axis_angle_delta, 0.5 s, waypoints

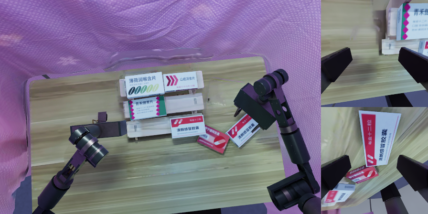R 448 -305 86, -30 11 -95, -79 -59 18, 79. L 466 197 167, 19 -11 -97, -2 -99 11, 80. Camera 323 35 1099, 21 -2 -98, -10 -99 0

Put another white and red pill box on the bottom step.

right position: -0.9 -1.8 -1.3; rotation: 0.50 0.75 0.44 3.8; gripper: 8.0
left position: -0.2 -0.1 -0.2; rotation: -0.14 0.76 -0.63 0.3
